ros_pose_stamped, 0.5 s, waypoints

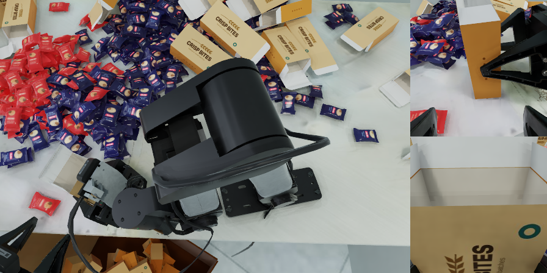R 77 -52 62, 56 78 -26, 82 -58 4, 67. L -3 25 65, 81 -56 -18, -57 -82 -1, 70. Camera -127 -236 610, 42 -9 -90, -20 -98 0
right_pose: {position: {x: 0.0769, y: -0.0521, z: 0.0616}, orientation: {x: -0.699, y: -0.378, z: -0.546, w: 0.264}}
right_gripper: {position: 0.0666}
left_pose: {position: {x: -0.0027, y: 0.0248, z: 0.0651}, orientation: {x: 0.730, y: -0.234, z: 0.614, w: 0.189}}
left_gripper: {position: 0.0701}

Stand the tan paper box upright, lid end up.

right_pose: {position: {x: 0.0757, y: -0.0491, z: 0.0573}, orientation: {x: -0.688, y: -0.357, z: -0.565, w: 0.284}}
right_gripper: {position: 0.0645}
left_gripper: {position: 0.0696}
